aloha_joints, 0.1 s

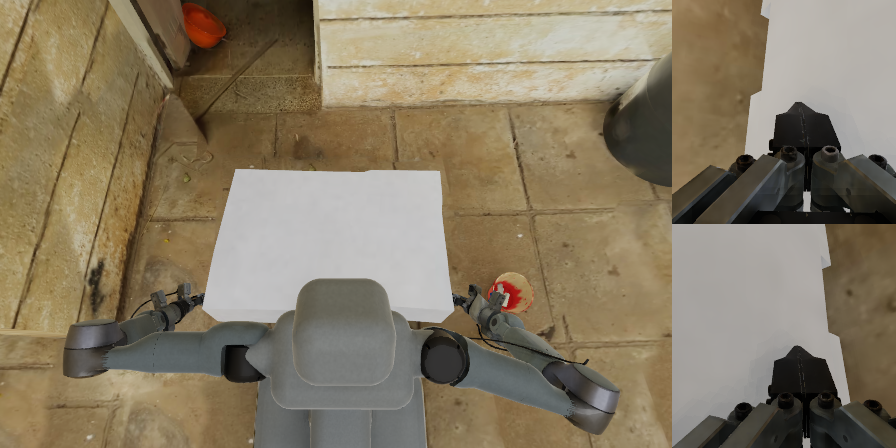R joints -132 18 40 95 96 -7 -23, 236 -410 158, 51 41 -76, -14 -83 -55, 0. L joints 54 2 54 -82 -114 -4 39, 232 499 162, 50 -41 -76, 14 -83 54, 0. Camera -15 10 1568, 36 1 -93, 1 -100 0
[0.935, 0.040, 0.946, -1.437, -1.983, -0.076, 0.676, 0.00, -2.295, 0.316, 0.696, 1.662, 1.667, -0.116, -0.393, 0.00]

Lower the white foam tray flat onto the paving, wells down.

[0.933, -0.040, 0.943, -1.380, -1.966, -0.043, 0.691, 0.00, -2.097, 0.351, 0.515, 1.609, 1.632, -0.163, -0.411, 0.00]
